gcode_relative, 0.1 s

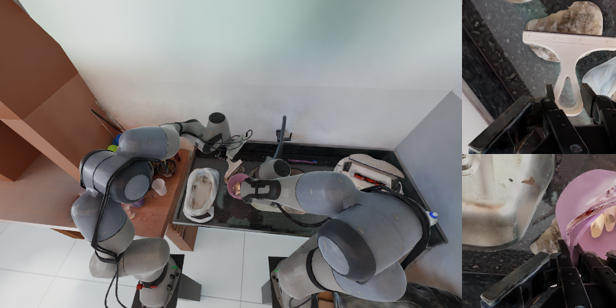R 411 -134 160, 37 26 -89, -34 93 14, 10. L 557 7 197, 19 -7 -98, -81 55 -19, 35. Camera -126 -64 1058, 63 4 -78, 3 -100 -3

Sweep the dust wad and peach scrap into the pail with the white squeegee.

T1 G91 G1 X1.1 Y14.2 Z3.5 A-1.1 B-0.1 C2.5 S0.0
T2 G91 G1 X10.2 Y2.8 Z-0.8 A0.6 B-0.4 C-2.6 S0.3
